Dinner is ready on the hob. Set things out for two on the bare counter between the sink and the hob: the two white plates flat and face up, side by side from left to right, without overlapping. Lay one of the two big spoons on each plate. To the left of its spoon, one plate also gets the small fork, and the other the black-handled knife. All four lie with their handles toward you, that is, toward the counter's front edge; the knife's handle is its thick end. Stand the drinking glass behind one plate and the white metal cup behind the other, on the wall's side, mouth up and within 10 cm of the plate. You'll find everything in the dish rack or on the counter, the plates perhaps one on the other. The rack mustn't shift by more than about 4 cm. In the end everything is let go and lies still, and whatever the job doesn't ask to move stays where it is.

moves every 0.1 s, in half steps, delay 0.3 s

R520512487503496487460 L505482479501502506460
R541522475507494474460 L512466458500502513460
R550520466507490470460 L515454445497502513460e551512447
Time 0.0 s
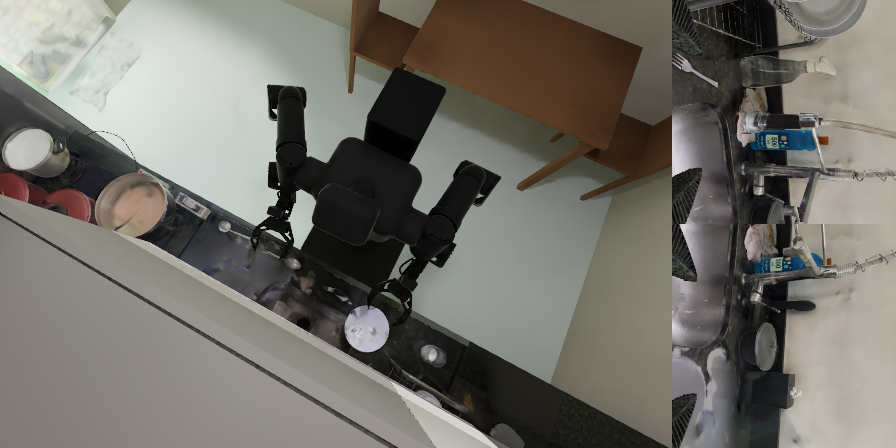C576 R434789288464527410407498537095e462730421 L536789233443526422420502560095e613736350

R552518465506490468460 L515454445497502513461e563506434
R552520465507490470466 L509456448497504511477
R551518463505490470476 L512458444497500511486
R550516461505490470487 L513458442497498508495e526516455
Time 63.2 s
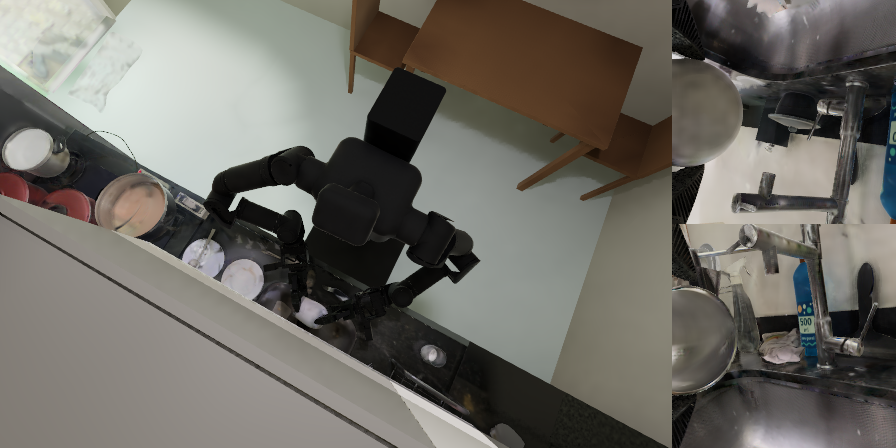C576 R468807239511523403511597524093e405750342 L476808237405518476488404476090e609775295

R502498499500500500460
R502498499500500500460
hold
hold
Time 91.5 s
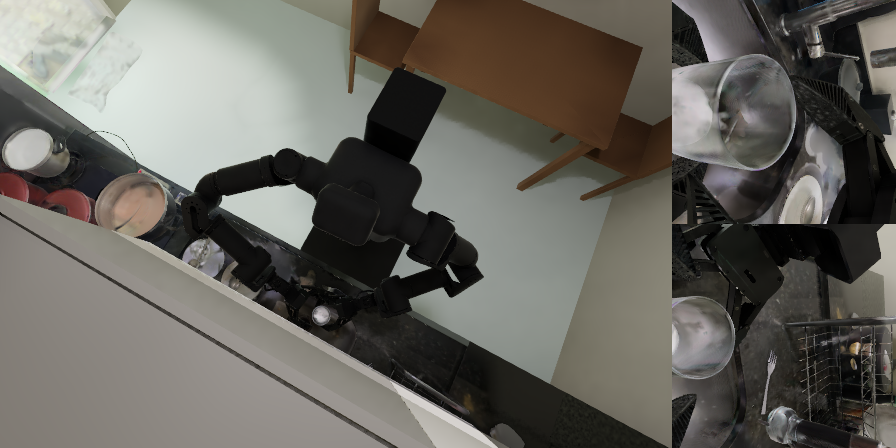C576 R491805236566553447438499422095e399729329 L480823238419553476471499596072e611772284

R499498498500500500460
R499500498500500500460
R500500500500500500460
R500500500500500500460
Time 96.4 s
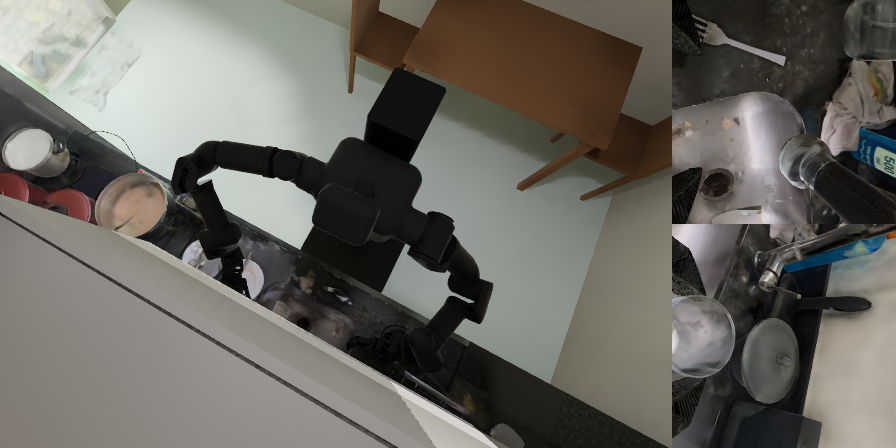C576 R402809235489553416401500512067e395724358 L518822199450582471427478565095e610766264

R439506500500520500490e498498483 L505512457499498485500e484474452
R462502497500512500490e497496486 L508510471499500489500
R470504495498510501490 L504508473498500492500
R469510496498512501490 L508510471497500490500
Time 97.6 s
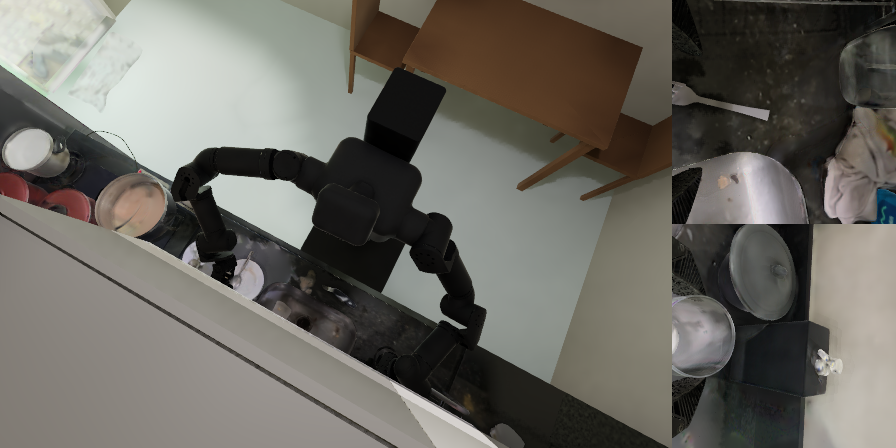C576 R379814234467552422408500539067e396727352 L522829181471591469422497563095e600759246

R498512501 L500504491500500496500e502482486
R498506501 L504502494
hold
hold
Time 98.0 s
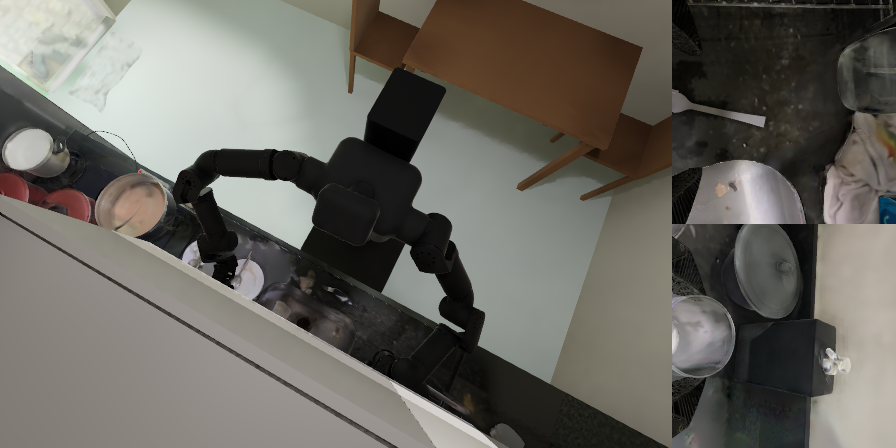C576 R379817234466552422408500540067e396728351 L523830179474591469422499563095e598757244

hold
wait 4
R501502502502500499528
R501502502502500499528
R501500502500500500526
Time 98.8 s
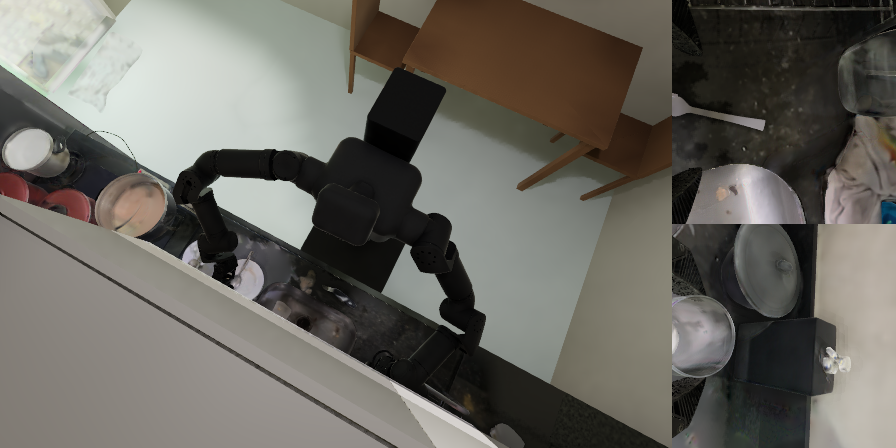C576 R379817234466552422408500540067e396728351 L523830178475592469422500563095e598756242

R499496498498500501514
R500498500500500500505
hold
hold
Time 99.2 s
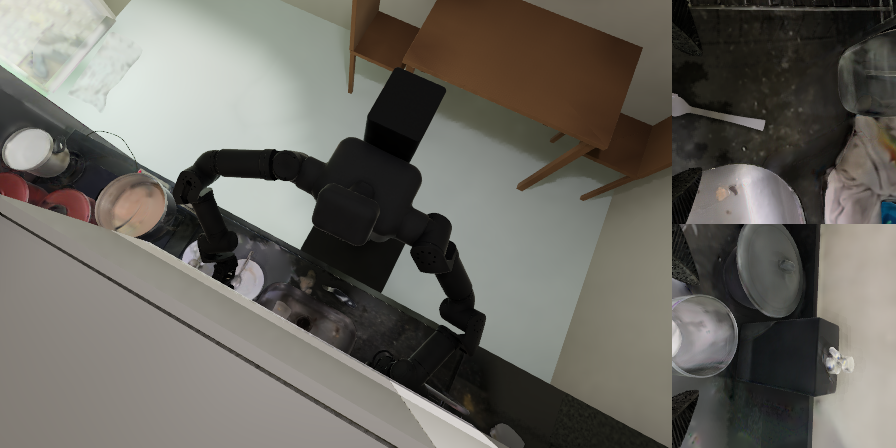C576 R379817234466553422408500540092e396728351 L523830178475592469422500563095e598756242

hold
R508484521
R517468543
R520464557
R520462557
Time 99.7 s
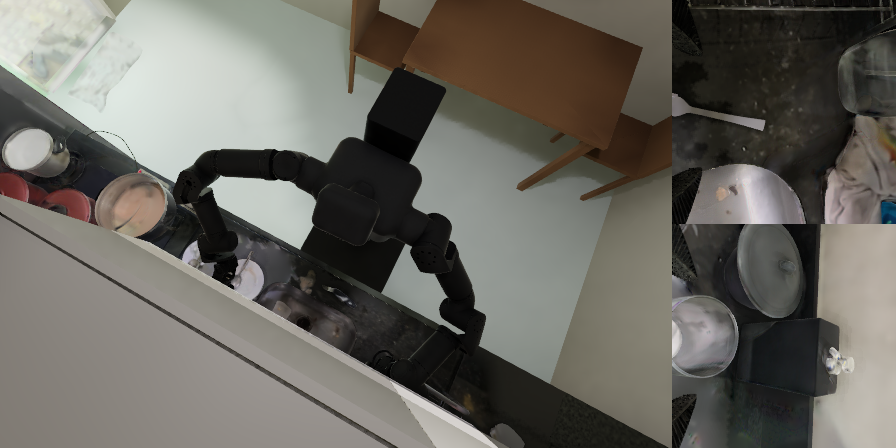C576 R380817235466553422408500540095e396728352 L523830178475592469422500563095e598756242

R529468553503496501500
R536470549504490503500
R549484535506480504500
R559496524509472504500
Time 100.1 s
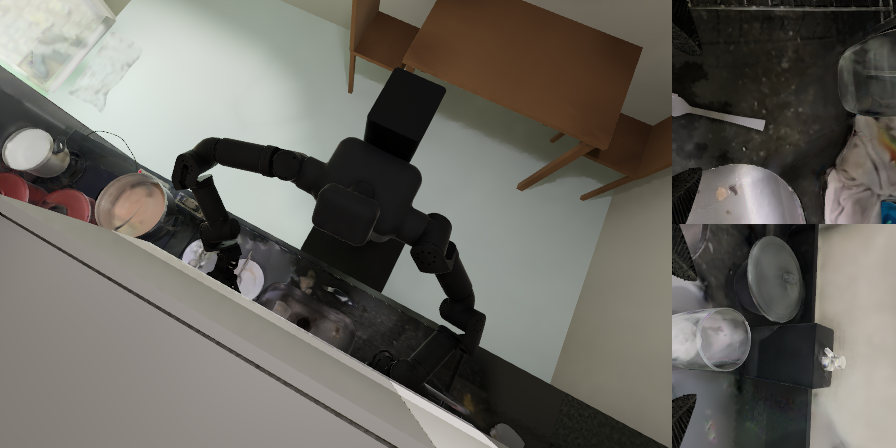C576 R385810245467553422408500539095e396723362 L523830178475592469422500563095e598756242

R564504512512468505500
R564506508512468505500
R567504504510466506500
R567504504511464508500
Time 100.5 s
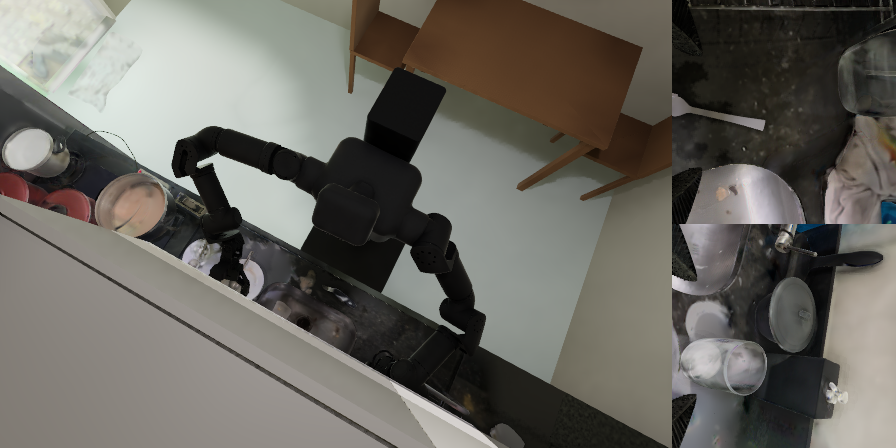C576 R396808251478557421403495523095e397719370 L523830178475592469422500563095e598756242

R566506502513466507500
R565504500512466505500
R569504499512464505500
R567506499513466507500
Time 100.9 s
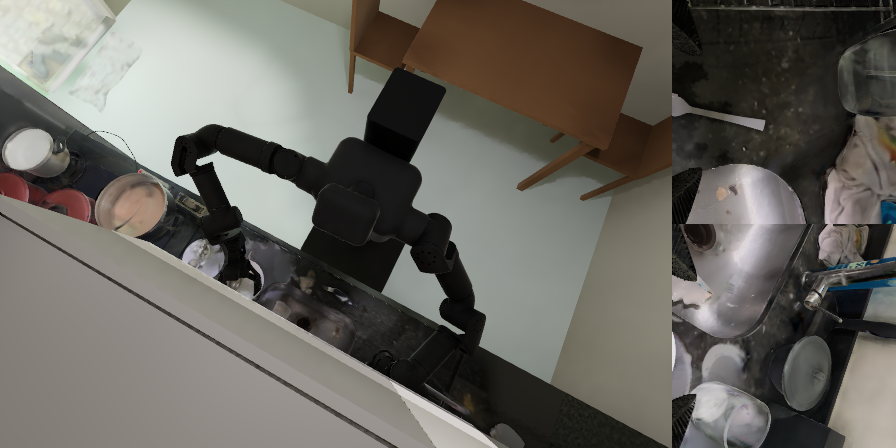C576 R410811253495564423401489497095e397717371 L523830178475592469422500563095e598756242

R571506498513466509500
R572506497513466509500
R572506497513466509500
R572506497515466508500
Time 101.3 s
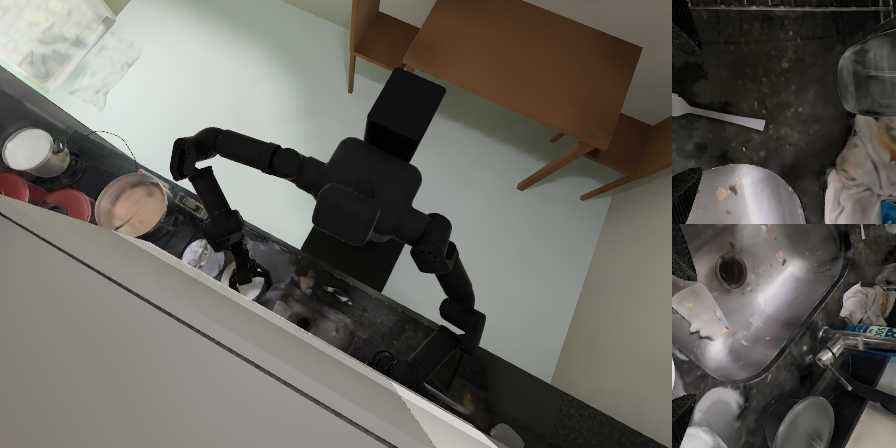C576 R424813255510572431405487472095e396717367 L523830178475592469422500563095e598756242

R572508497516468510500
R572508492516468510500
R576510495518470509500e498492404
R572508492516474510500e505490401
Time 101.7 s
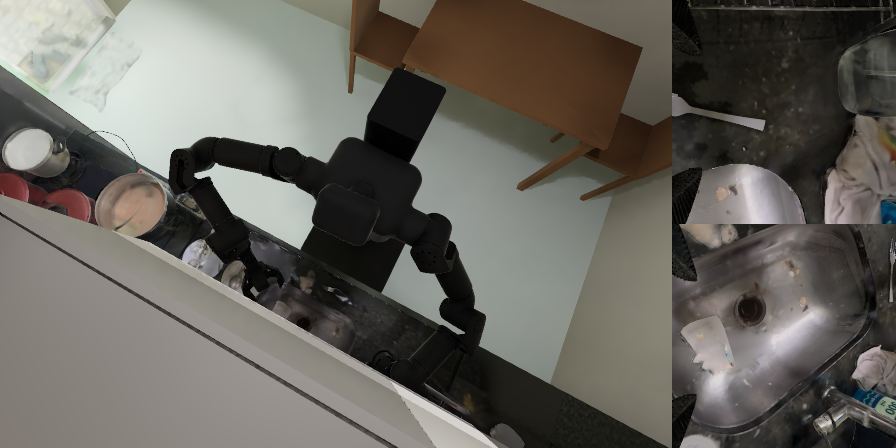C576 R438816256520581444415486449095e394718356 L523830178475592469422500563095e598756242

R568508492513478509500
R571510493511482508500
R572510495510486506500
R574510496509486504500
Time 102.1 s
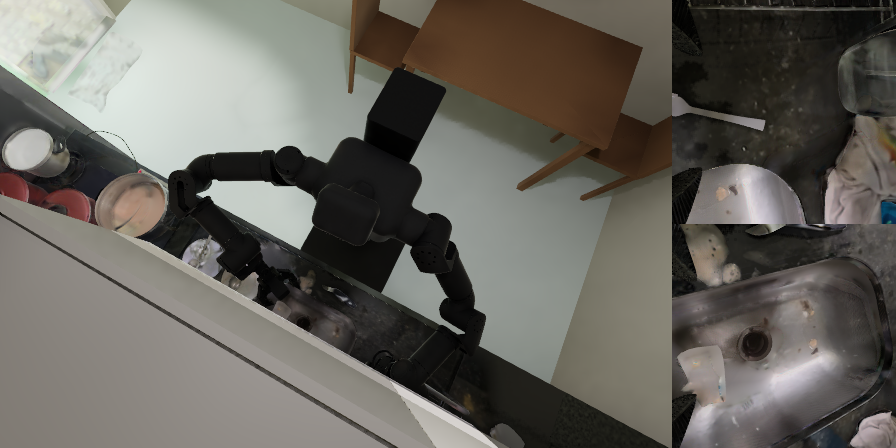C576 R452819256524588460427489432095e395718338 L523830178475592469422500563095e598756242

R572510497508488503500
R573510499508492503500
R572510499507494501500
R574510500505494502500
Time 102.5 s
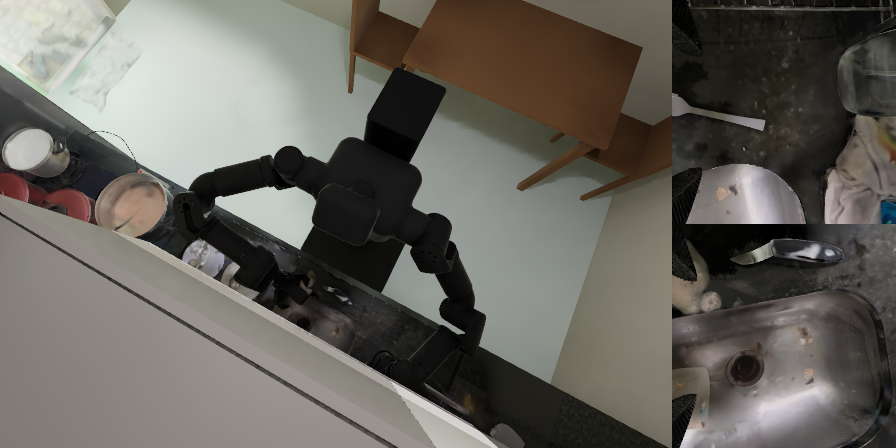C576 R466821256524592469434492425095e399719322 L523830178475592469422500563095e598756242

R572512499505496502500
R576510499507496501500
R574510500505498502500e548512440
R576510499504498500500
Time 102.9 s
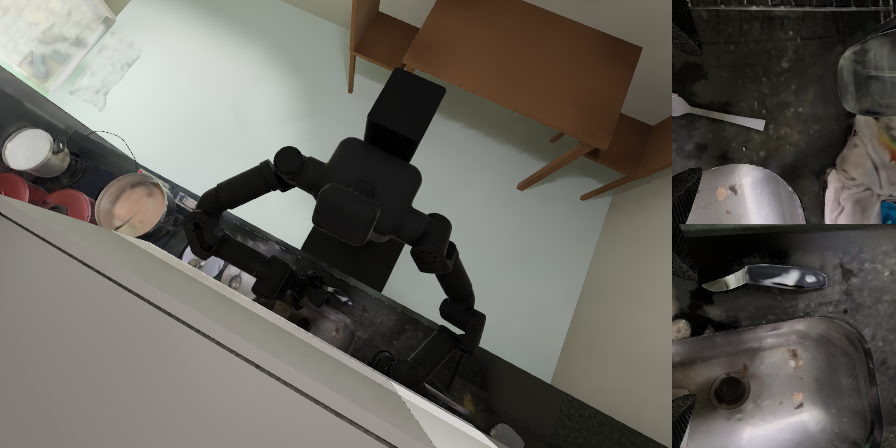C576 R480823256523594474437494423095e406722309 L523830178475592469422500563095e598756242

R567510499
R557508498502498499500
R547506501502500499500
R529504499
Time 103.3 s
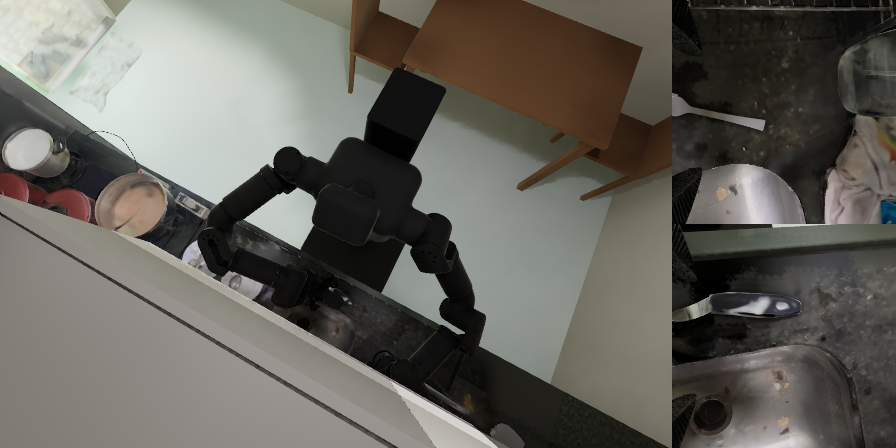C576 R494825256523595478438497422095e415725299 L523830178475592469422500563095e598756242

R524502499502500499500
R523502497
R524502499
R521502501503500501500
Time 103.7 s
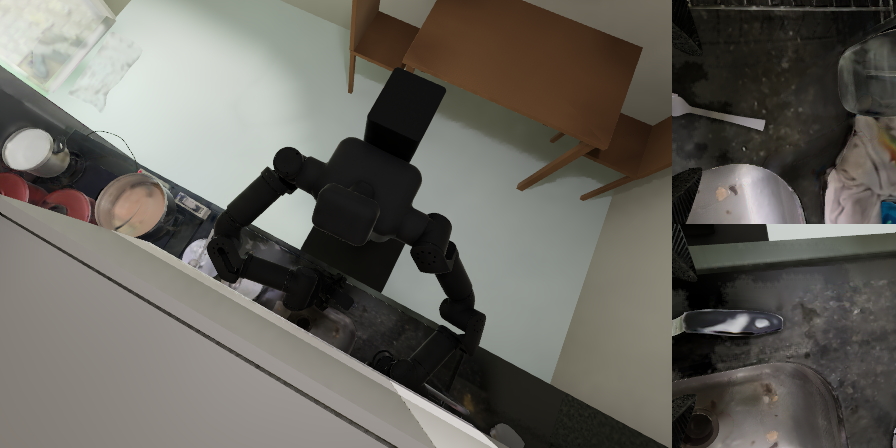C576 R501826256523595480438498422095e420728294 L523830178475592469422500563095e598756242

R518502500
R516502496
R517502498
R518502500
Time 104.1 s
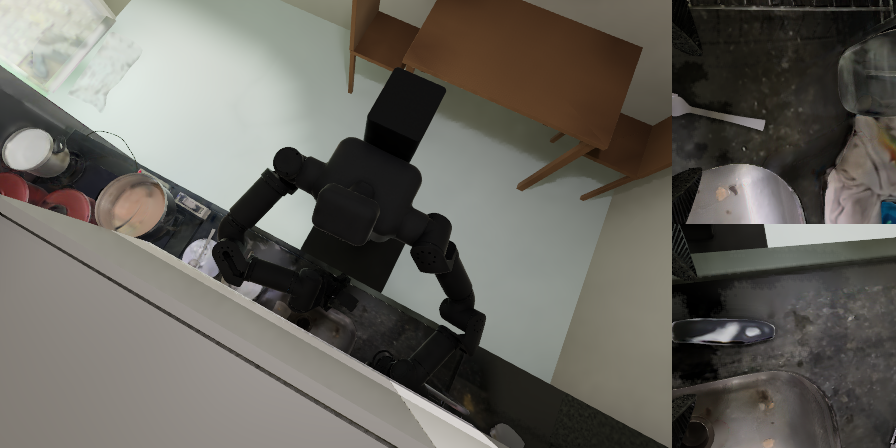C576 R505826257523596481438499422095e424729292 L523830178475592469422500563095e598756242

R511502499
R504500500
hold
hold
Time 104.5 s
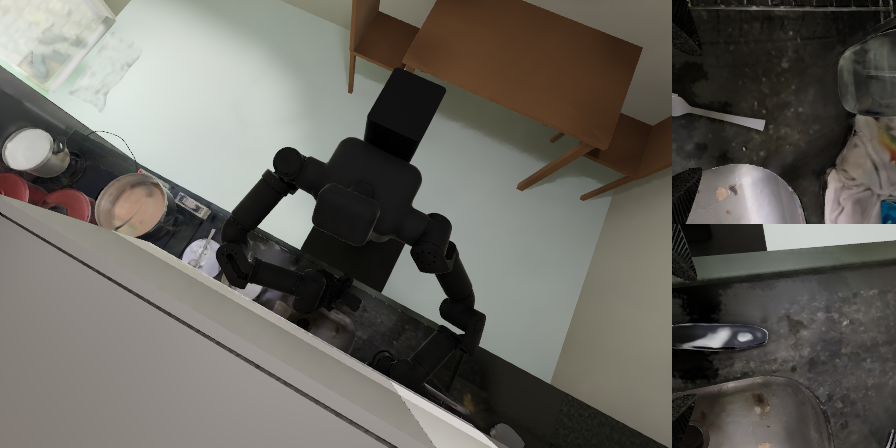C576 R508827256522596481438499422095e426730290 L523830178475592469422500563095e598756242

R504514498500500500460 L501510502495500494460
R504530498500500500460 L501522506491500487460
R504536503502500499460 L495530512494502488460
R503532505502500499471 L495528512496502493460
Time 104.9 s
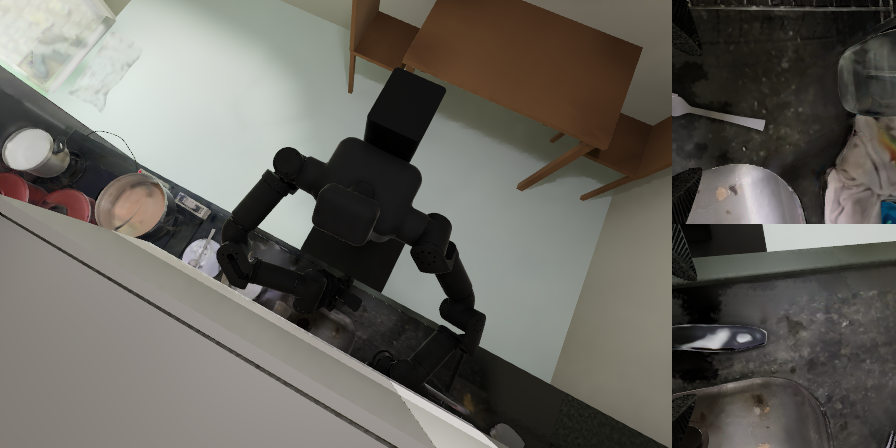C576 R508827256522596481438499422093e426730290 L524830177476592468422501563093e598756242

R502524504502500499488 L500522504497500495470
R502514504502500499495 L500514504500500496480
R500512500e504520507 L500512504502500499491
R503514501e504522507 L500510500e504492495
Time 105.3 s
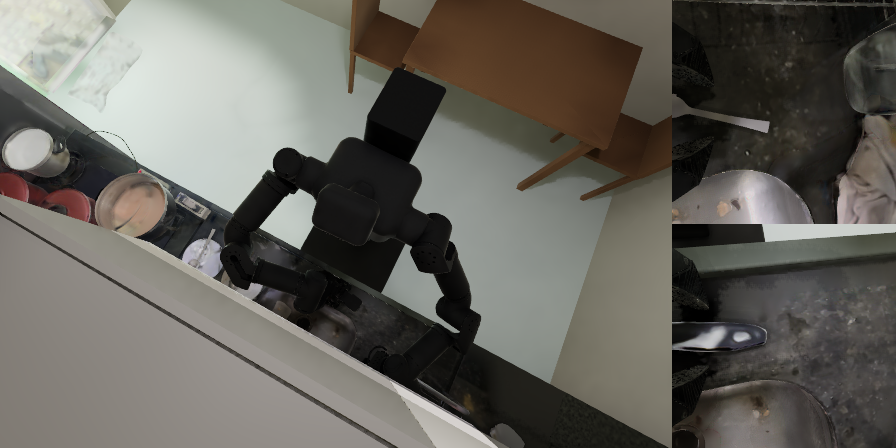C576 R509833256523596481438499422051e427733290 L523834178482592464423510563043e596759243

R504516503 L502512499e505494497
R501516502 L503512501
R501516502 L500510500
R502512504 L501508502
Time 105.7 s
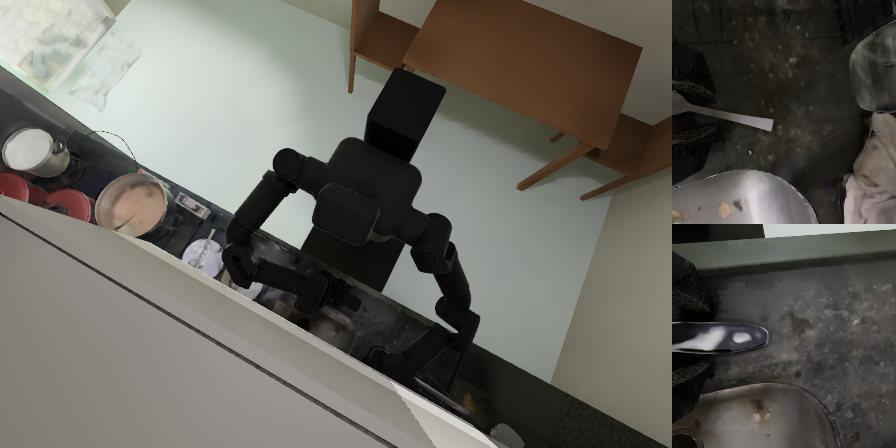C576 R509836256523596481438499422049e428736291 L523837179483592465423510563029e595759243

R503506501 L499506503
L499504503
L499504503
hold
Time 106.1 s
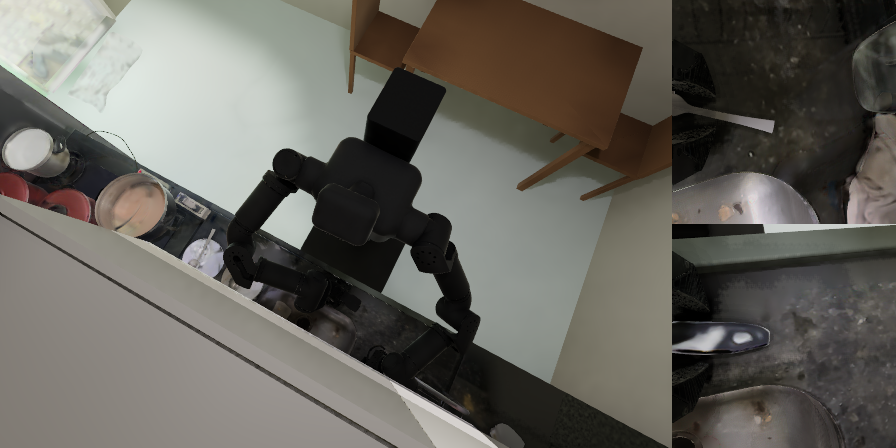C576 R509838256523596481438500422049e428737292 L523838178483592464423510563029e595758243

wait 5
R500500500500500500460 L500500500500500500471
R500500500500500500460 L500500500500500500471
R500500500500500500460 L503500501499500498480
R500500500500500500471 L505502504
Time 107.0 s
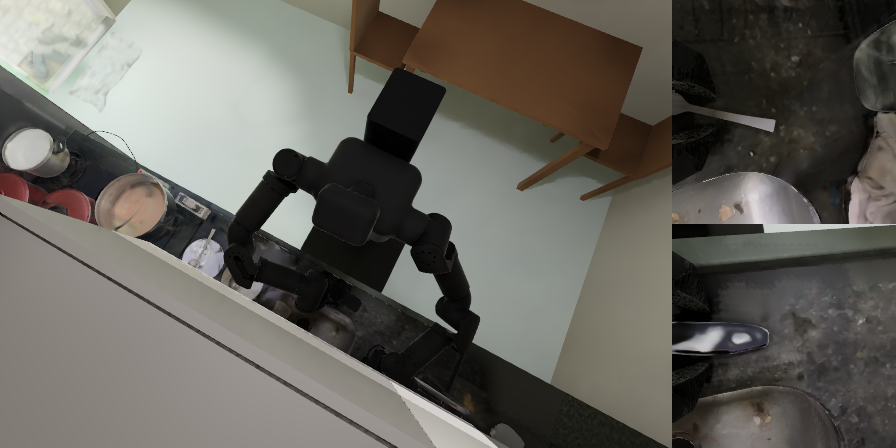C576 R509838256523596482438500422044e428737291 L523838179483592464423510563024e595759243

R500500500500500500471 L503502505
R500500500500500500471 L503502505
L502502504
R500480500 L502482504
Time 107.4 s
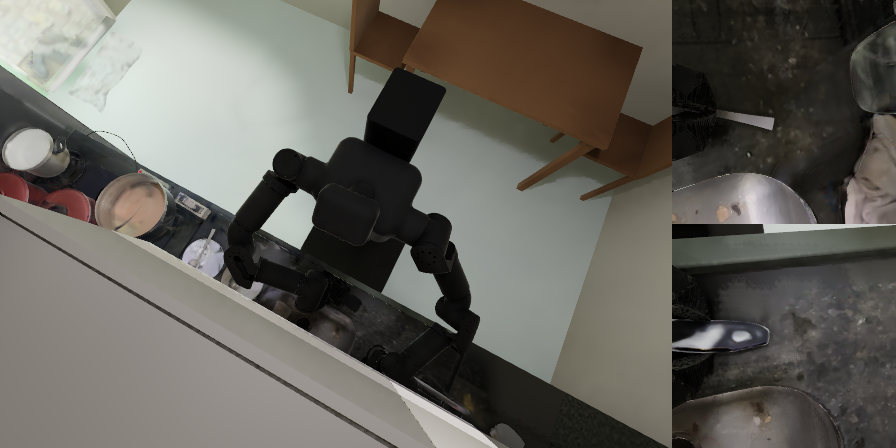C576 R509838256523596482438500422030e428737291 L523838178483592464423510562000e595759243

R500460500 L501462502
R498446496 L498446492
R497446495 L497438486
R497466495 L497458486
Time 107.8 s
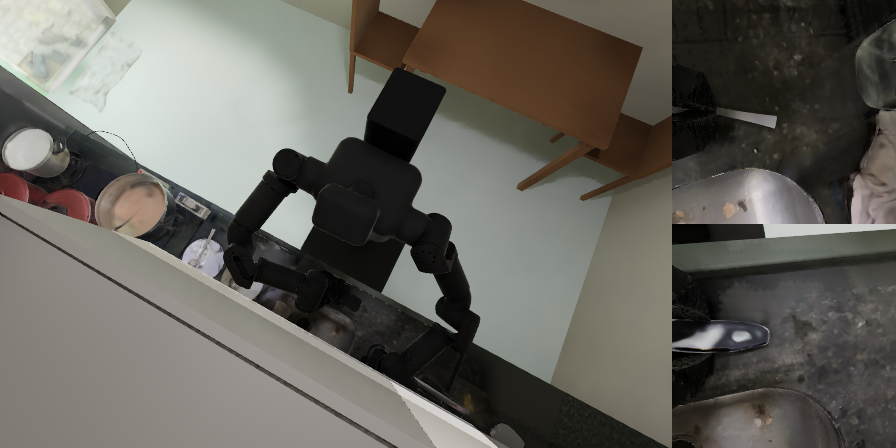C576 R509836257523596482438501422030e428737291 L524837180484592465423510563000e595758243

R498486492 L497478486
R496498497 L498490492
L498492492
L498492492
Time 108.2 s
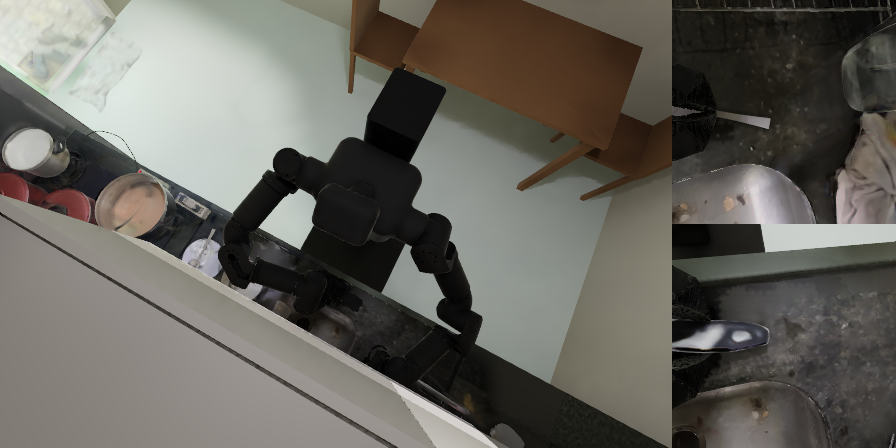C576 R509829257523596482438500422030e427733291 L524829180483592465423510563000e596757242

L498492492
L498492492
L497494495
L498498496
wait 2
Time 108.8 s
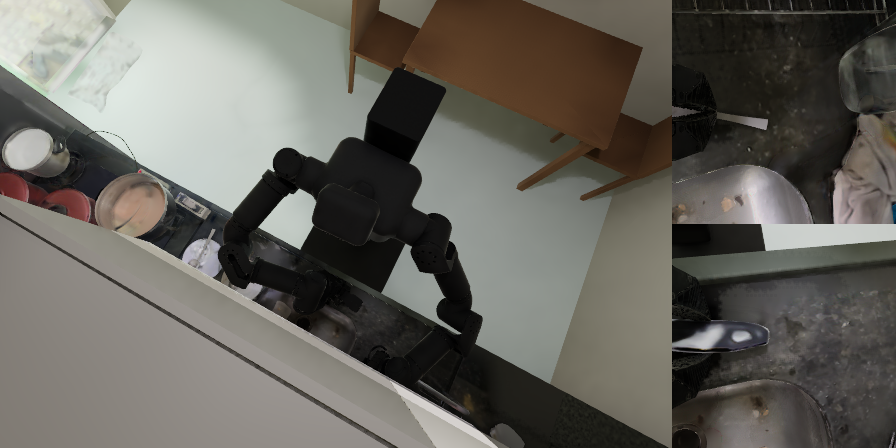C576 R509828256523596482438500422030e426733291 L523829179483592465423510563000e596757242

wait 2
L500516500500500500528
L501530502500500500528
L504528507502500499523
L504528507503500496509
L502528504
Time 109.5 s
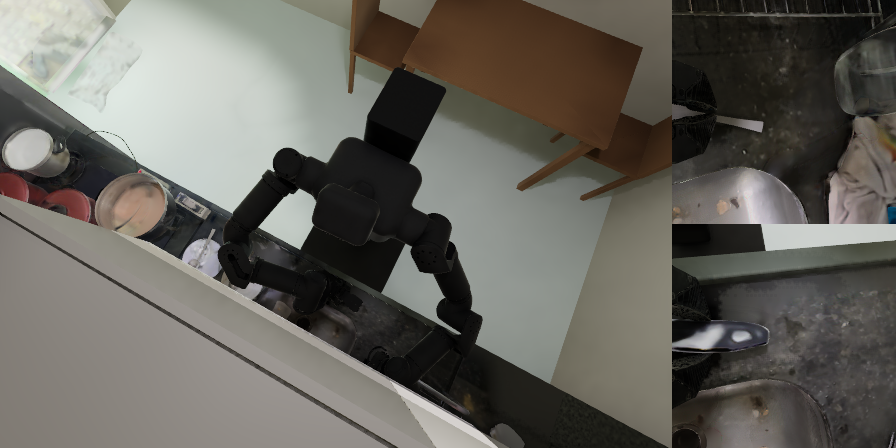C576 R509828256523596482438500422030e426733291 L523829178483591463423511563012e596757242

L500526504
L502518504e503494496
L503518505e503494496
L505518502
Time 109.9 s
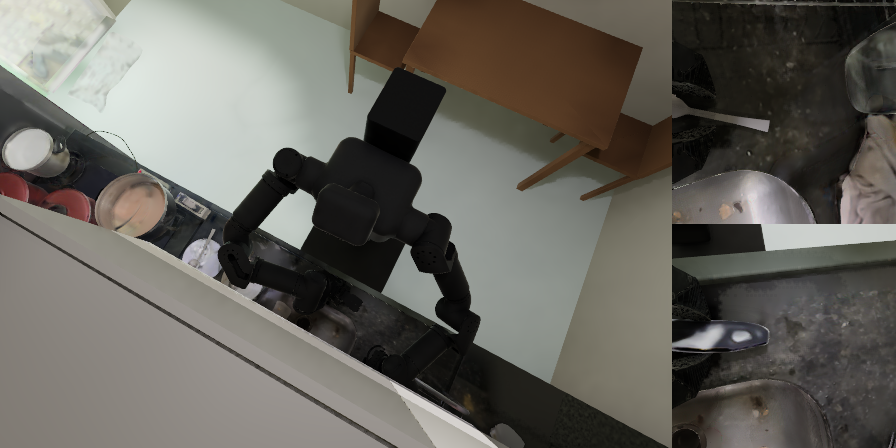C576 R509828256523596482438500422030e426733291 L523834178484592464423511563027e595758242

L504516500
L504516503
L502516504
L503512505
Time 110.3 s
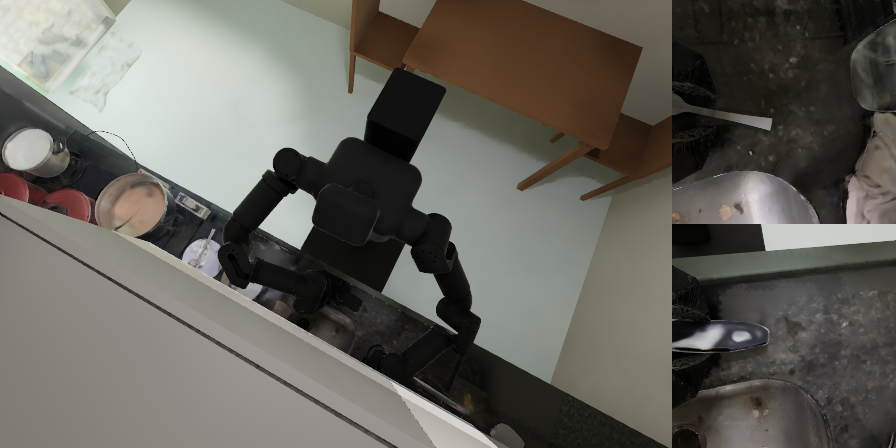C576 R509828256523596482438500422030e426733291 L523837179484592464423511563027e595758242

L503508505
L503508505
L503508505
L504508507
